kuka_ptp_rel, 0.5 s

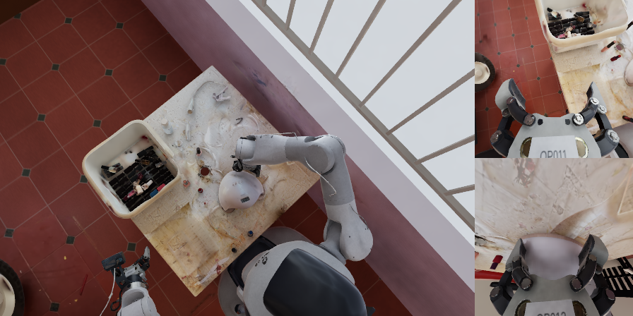R joints 27 -68 -66 -87 120 46 12, 432 -207 21, -6 7 -100, -76 -65 0, 108. L joints 92 -49 -109 -124 34 -3 -74, 451 348 223, 75 -21 -62, -25 -97 2, 126. Camera 231 30 1443, 18 -17 -97, -67 -75 0

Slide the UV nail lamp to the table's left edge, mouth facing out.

R: PTP_REL {A1 2.16, A2 -2.93, A3 -0.84, A4 -5.78, A5 17.28, A6 -3.35, A7 -12.08}
R: GRIP(108.5)
